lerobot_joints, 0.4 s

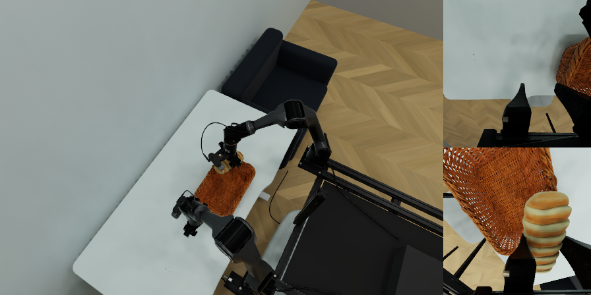R joints 32 120 -81 2 55 -35, 332 -85 140, -1 0 -100, 91 -41 -1, 55. L joints -12 106 -59 2 48 -16, 302 236 143, -2 1 -100, 0 -100 -1, 61. Camera 70 439 1280, 25 -43 -86, -86 -50 0
{"right_j1.pos": 32.0, "right_j2.pos": 119.8, "right_j3.pos": -81.3, "right_j4.pos": 1.6, "right_j5.pos": 55.2, "right_j6.pos": -34.8, "right_grip.pos": 55, "left_j1.pos": -12.4, "left_j2.pos": 106.3, "left_j3.pos": -58.6, "left_j4.pos": 1.8, "left_j5.pos": 48.0, "left_j6.pos": -15.6, "left_grip.pos": 62}

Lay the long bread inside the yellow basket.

{"right_j1.pos": 41.5, "right_j2.pos": 125.2, "right_j3.pos": -88.8, "right_j4.pos": 1.1, "right_j5.pos": 58.4, "right_j6.pos": -44.0, "right_grip.pos": 54, "left_j1.pos": -12.4, "left_j2.pos": 106.3, "left_j3.pos": -58.6, "left_j4.pos": 1.8, "left_j5.pos": 48.0, "left_j6.pos": -15.6, "left_grip.pos": 62}
